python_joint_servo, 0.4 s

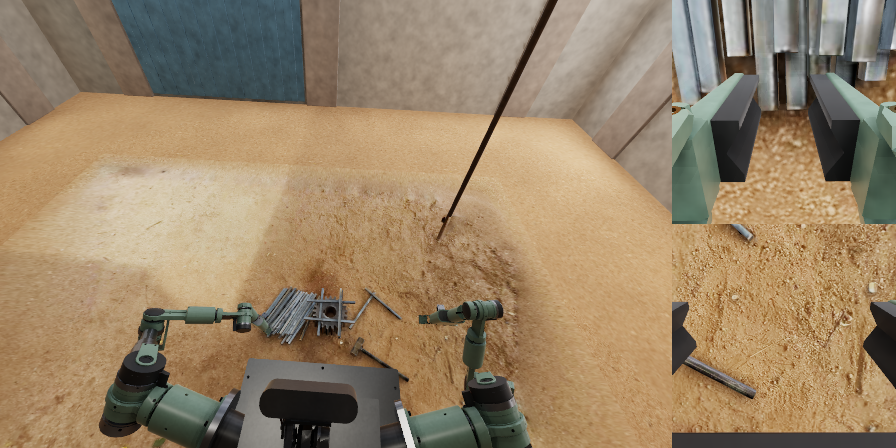R joints 116 -72 -66 -119 27 134 7, 407 -445 297, 28 1 -96, 1 -100 -1, 75. L joints 47 60 -9 -90 -46 61 -52, 425 320 31, 11 -5 -99, -44 -90 -1, 25. Camera -87 -33 1422, 67 2 -74, 6 -100 3
right.servo_j([2.031, -1.257, -1.143, -2.079, 0.468, 2.333, 0.127])
right.gripper.move(0.075)
left.servo_j([0.818, 1.039, -0.158, -1.579, -0.802, 1.061, -0.905])
left.gripper.move(0.025)

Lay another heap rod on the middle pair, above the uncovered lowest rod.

left.servo_j([0.768, 1.092, -0.154, -1.474, -0.860, 1.042, -0.853])
left.gripper.move(0.026)
